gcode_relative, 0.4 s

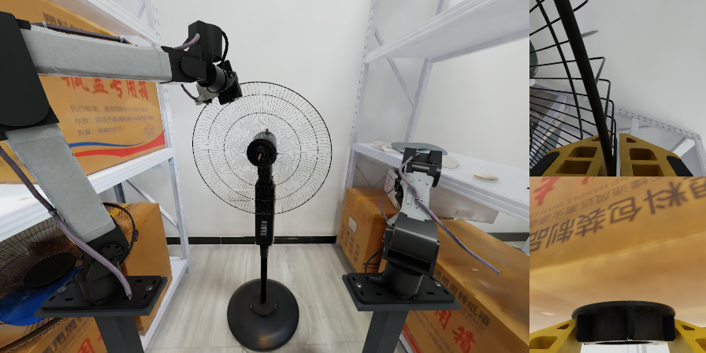R 377 -707 645, -19 -51 -84, 92 -39 3, 50. L 371 71 1195, 97 -25 -6, 14 30 94, 4. Camera -308 -4 1127, 95 -3 -32, -3 -100 2

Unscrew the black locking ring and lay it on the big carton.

T1 G91 G1 X-4.9 Y-9.6 Z-13.3 A0.2 B0.4 C0.1 S8.2
T2 G91 G1 X0.0 Y0.0 Z0.0 A0.0 B0.0 C0.0 S0.0
